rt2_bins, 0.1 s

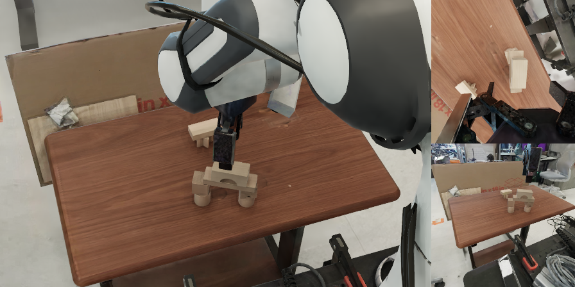R 493 38 150, 0 -1 -100, -89 46 0, 88. Camera -173 254 944, 64 -18 -75, -26 -96 1

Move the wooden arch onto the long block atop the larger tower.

0 128 128 128 128 128 128 1
